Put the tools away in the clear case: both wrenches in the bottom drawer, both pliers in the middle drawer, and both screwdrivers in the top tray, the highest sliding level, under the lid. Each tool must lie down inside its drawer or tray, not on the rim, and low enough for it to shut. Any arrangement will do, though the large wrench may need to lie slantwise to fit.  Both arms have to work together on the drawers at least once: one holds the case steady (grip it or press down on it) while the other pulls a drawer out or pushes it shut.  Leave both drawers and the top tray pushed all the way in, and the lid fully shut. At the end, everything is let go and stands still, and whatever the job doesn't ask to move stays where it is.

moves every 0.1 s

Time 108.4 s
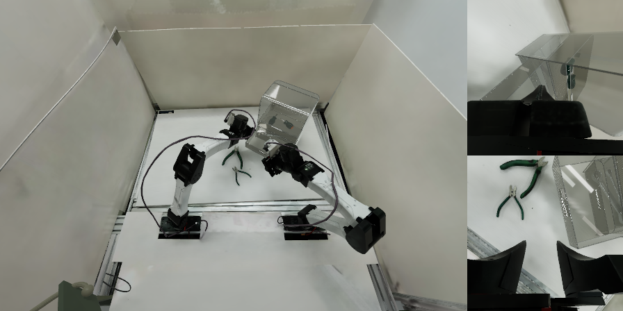C559 R534698358455567560574490566055 L519702419539554575548419533000

R472513514495507499500 L466491516502512494500
R471513514495507499500 L467488515502513493500
R471514513494507498500 L466488514503513493500
R470514512494507498500 L465490515502513494500
R469515512494506498500 L464492514502513494500
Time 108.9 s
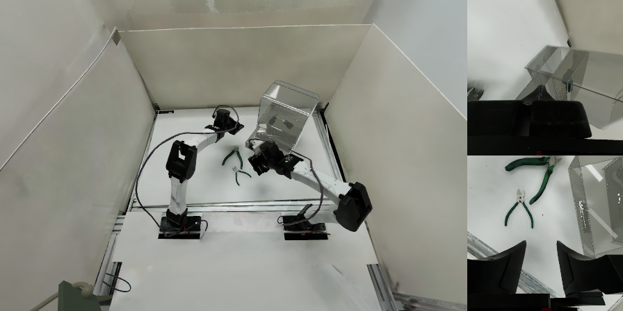C559 R520705361459574553575494566055 L503702427548552570544416532000

R470516511494506498500 L465493514502513495500
R471517511494506497500 L466495514502513495500
R471517510493506497500 L466497516501514495500
R472517509493506497500 L468498517501514495500
R476517507493506496500 L471503516500513495500
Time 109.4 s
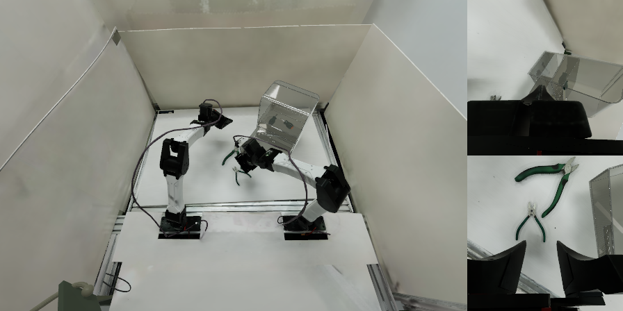C559 R506711365462580547576498565055 L487698435556548568541413528000

R485515503494505496500 L478510510498512497500
R490514502494505495500 L491513502497510498500
R493513501495505495500 L501511498498509499500
R493512502495504495500 L505508496499508499500
R495513500495504495500 L504507498500507500500
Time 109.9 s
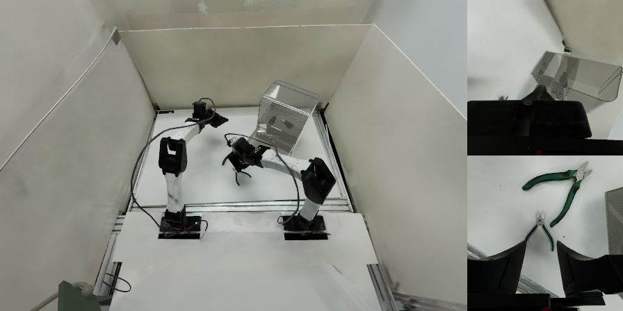C559 R498714367464583543577500564055 L482699437560548564540413528000

R499512499495503495500 L504507499500506500500
R501510498496503495500 L503507500500505500500
R501509498496503496500 L503507501500505500500
R500510498496503496500 L503507501500505500500
R499510498496503496500 L503506501501505500500
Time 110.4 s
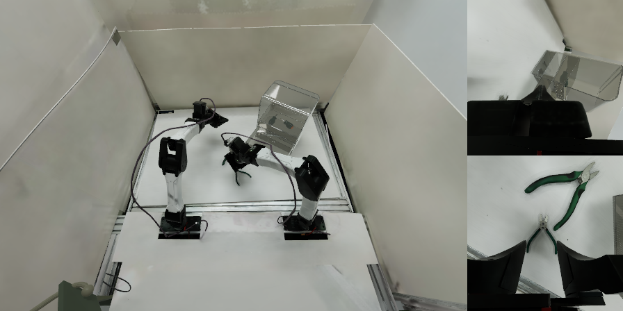C559 R495716368466585541578501563055 L482699436561548563540413528000

R501510498497503496500 L503507501501505500500
R504508497497502496500 L503507501500505500500
R507506497498502496500 L503507501500505500500
R508504497498502496500 L503507501500505499500
R508505498498502497500 L503508500500505499500
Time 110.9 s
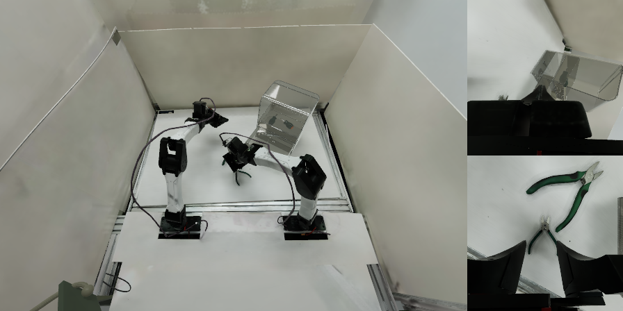C559 R494717368467585540578501563055 L482699436561548563540413527000

R508505498498502497500 L503508500500505499500
R507505498499502497500 L503508501500505500500
R508505498499502497500 L503509501500504500500
R508505498499502497500 L502508501500504500500
R507505498498502497500 L502509501500504500500
R507505498499502497500 L502508501500504500500
R507505498499502497500 L502509501500504500500
R507505498498502497500 L502509501500504500500
R507505498498502497500 L502508501500504500500
R507505507502509498505 L502508501500504500500
R506505517506516499505 L502509501500504500500
R505504526509523500506 L502509501500504500500
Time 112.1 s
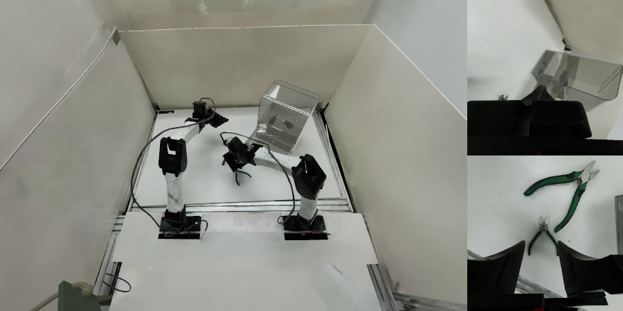C559 R494717369469585543581500558060 L482699436561548563540413527000

R504504532512526500500 L502509501500504500500
R503502535513528501505 L502509501500504500500
R502499537515529502500 L502509501500504500500
R502497538515530503505 L502507501500504500500
R503497538516530503500 L501504501501503499500
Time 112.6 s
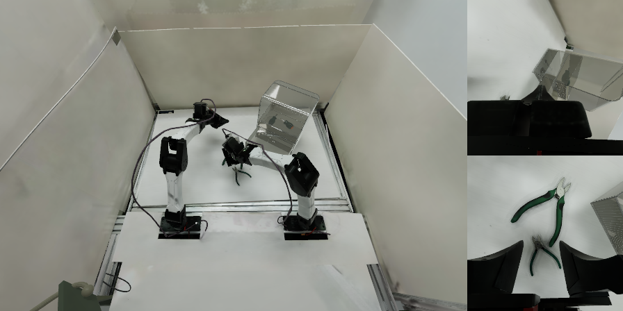C559 R492718380482577561594496533066 L483702436562549561541413527000

R504497538516530502505
R506498537516530502500 L500496501
R507497535515529502505 L499496502
R509498530514526501500 L499496502
R510497525512523501500 L499496502
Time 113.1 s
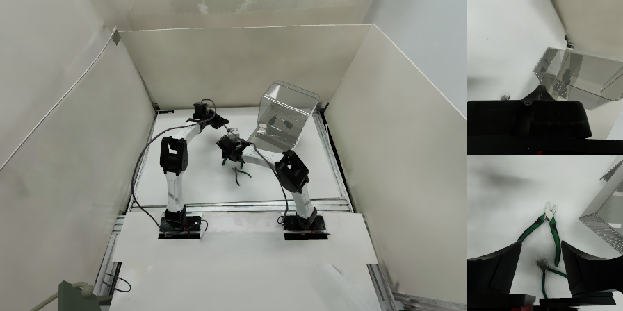C559 R490718392498567574600498504072 L483702436563549560541413527000

R511497517509518499500 L499496502
R511498514508515499500 L499496502
R511499511507514498500 L499496502
R512502510506513497500 L498497502
R512503511506513496500 L498498501
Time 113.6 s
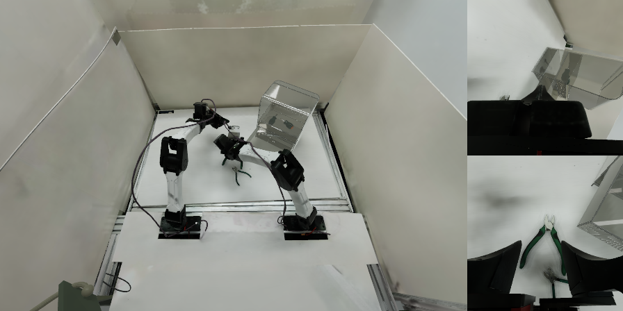C559 R489717398506560579600502491072 L483701436564548561541412526000

R513504510505513496500 L498499501
R513503509505513496500
R514503505503510495500
R515503502502508495500
R515503500501506494500
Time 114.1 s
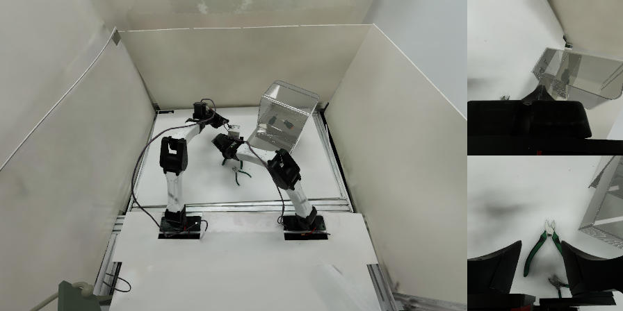C559 R489717400511558581599504483072 L483701437564547561541412525000

R514503500501505494500
R514503500501505494500
R514504499501505494500
R514504499501505494500
R513504499501504494500
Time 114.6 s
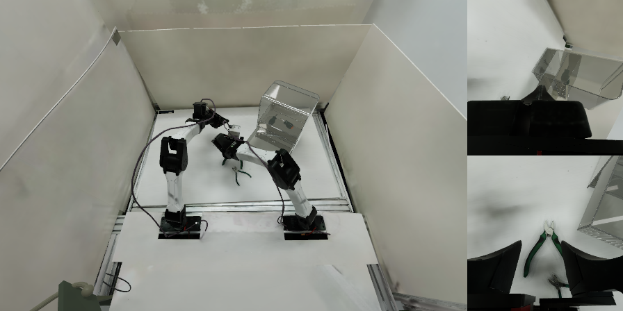C559 R489717401512557581598504482072 L483701437564547561541412525000

R513504499501504494500
R513504499501504494500
R513504499501504494500
R513504499501504494500
R513504499501504495500
R511505499500503495500
R509505498500503496500
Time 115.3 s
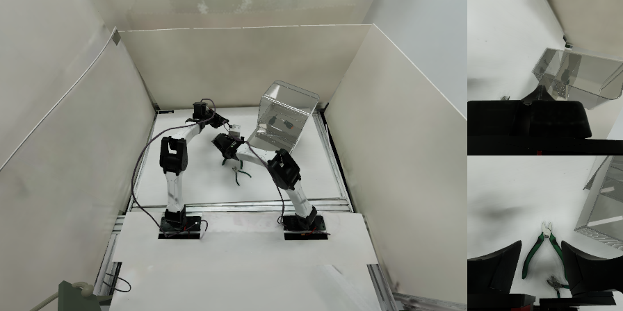C559 R491716401515556581598502481072 L483701437564547561541412525000

R508506498499502496500
R507506498499502497500
R506505498499501497500
R505504499
R505504499
R505504499
R505504499
R505504499
R505504499
R505504499
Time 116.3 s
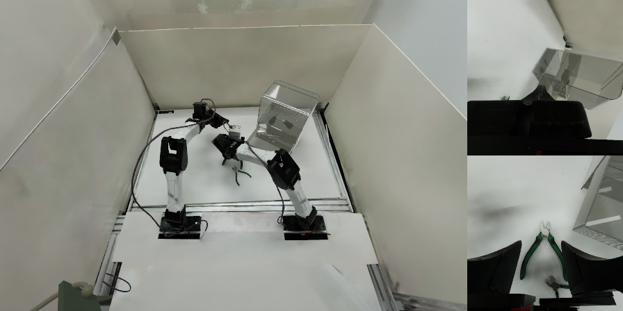C559 R492717401516556581598501480072 L483701437564547561541412525000

R504503499
R504502499
R503502499
R502502499
R502502499
R502502500
R502502499
R502502499
R502502499
R502502499
R502502499
R502502499
R501501499
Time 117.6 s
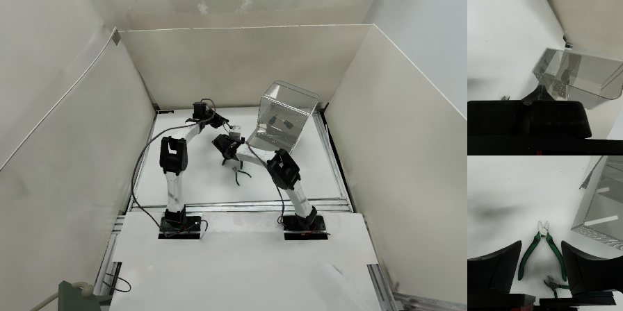C559 R492718400517556581598499479072 L483701437564547561541412525000

R501501500
hold
hold
R503513507
R505526513
R505531515
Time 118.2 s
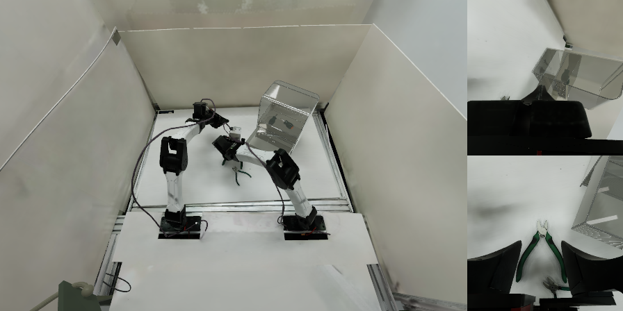C559 R493722400518557581598498479072 L483701437564547561541412525000

R503535514499499501500
R501532511
R497526509500498503500
R494524507500498504500
R494522505500497503500
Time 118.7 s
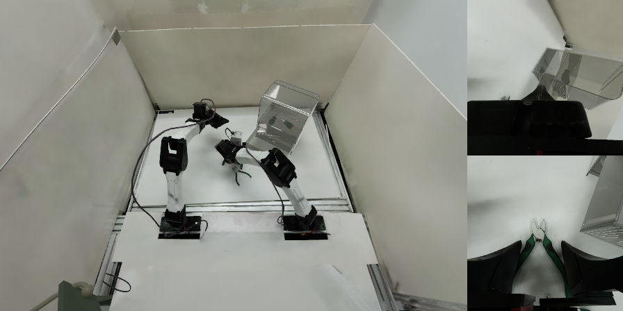C559 R495733403519556580598498478072 L483701437564547561541412526000

R497522503499497502500
R499521501499497501500
R501522499497497501500
R501524498497498500500
R501527496495497500500
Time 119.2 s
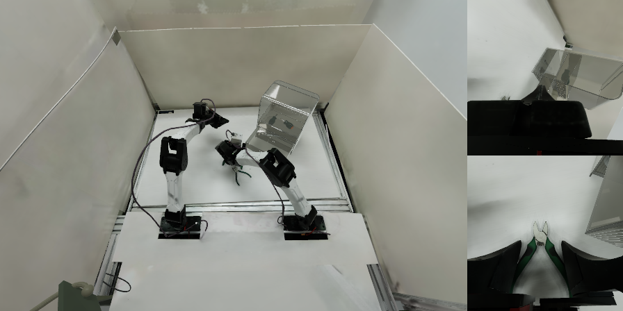C559 R494734404519553583598500478073 L483701437564547561541412526000

R501527494494497500460
R501527494493497500460
R501527493493497500460
R501528492492497499460
R501528492492497499460
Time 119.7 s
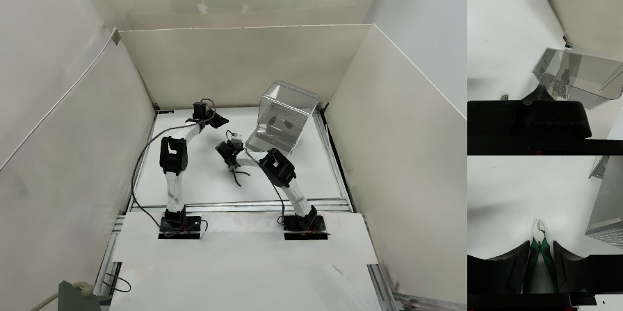C559 R494734405519552584597501477042 L483701437564547561541412526000

R501528492492497499460
R501528492492497499490
R501528492492497500490
R498510495493497499490
R495492498494498499490
R492480494494498499490
R487467492495498501490
R487451495497499503490
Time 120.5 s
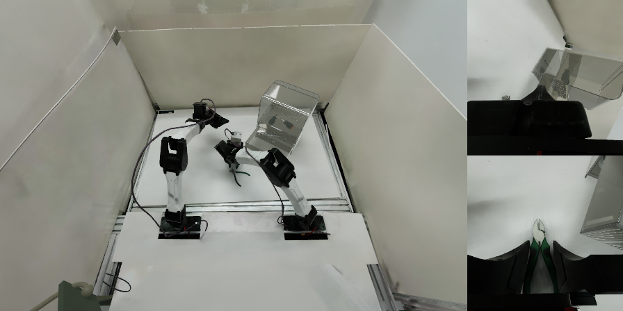C559 R495733403522556580597495478042 L483701437564547561541412526000

R487436498500499505490
R488423500501499506490
R491416500502499506490
R492426500503499507490
R493421499504499508490
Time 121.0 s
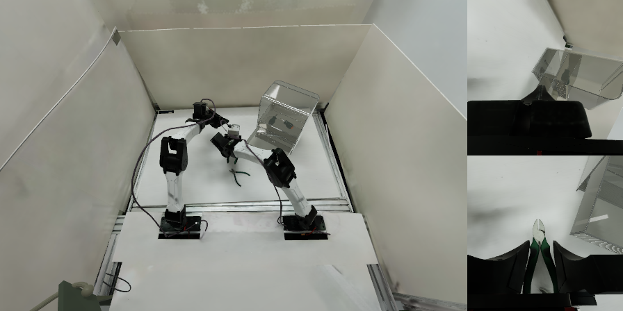C559 R493718403523557579597492478042 L483701437564547561541412526000

R495419498503499508490
R494433499503499507490
R494448499503499507490
R497471497502499505490
R498480497501498504490
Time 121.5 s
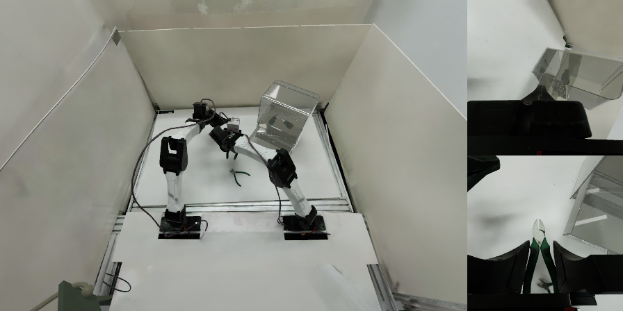C559 R493707403523557579597492478042 L483701437564547561541412526000

R495479499502498506490
R494478499503499506490
R494478499503499506490
R495478500503499506490
R495478500503499506490
R495478499503499506490
R495478500503499506490
R495478499503499506490
R494478499503499506490
R494478499503499506490
R494478500503499506490
R495478500503499506490
R495478500503499506490
R500500500500500500490
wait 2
R499498500
R499497501
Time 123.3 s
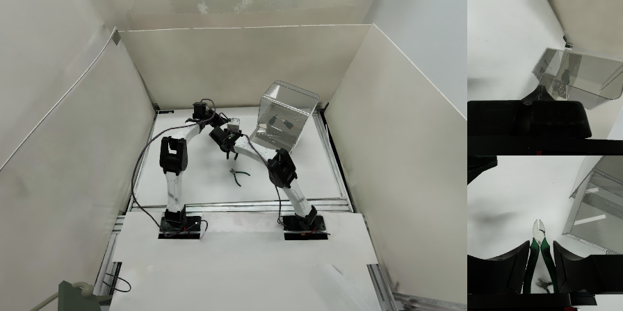C559 R494708403523558578597491478042 L483701437564547561541412526000

R499497501
R501475497502493499490
R503453493502486498490
R508443493504479497490
R509427496506474500490
R504429501508479505490
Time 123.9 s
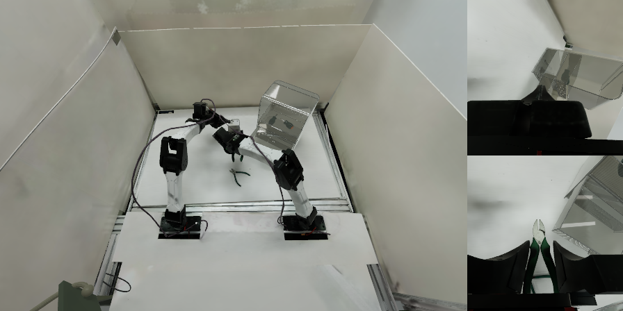C559 R498704398517559579598481494042 L483701437564547561541412526000

R505442508509477505490
R510462513508476504490
R518480513506472500490
R518478515507470500490
R513468518510468503490
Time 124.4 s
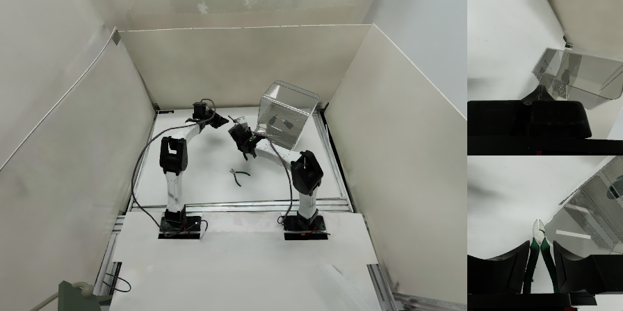C559 R509703399500562579595476518042 L483701437564547561541412526000

R509461518513466505490
R508460517513465505490
R508462517514465504490
R508465516513464504490
R508469514513464503490
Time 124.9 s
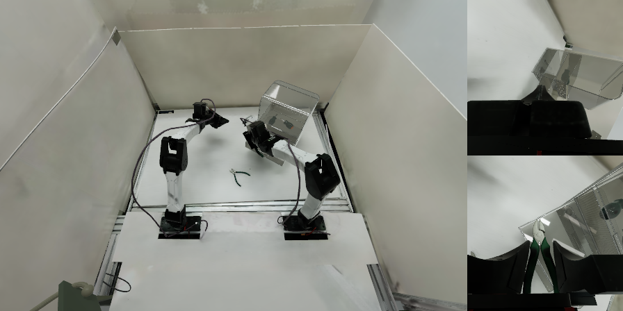C559 R521704402477562575585475547042 L483701437564547561541412526000

R508470513513463503490
R508470512514463503490
R507473512514463503490
R506476512515463503490
R500485512515470504490
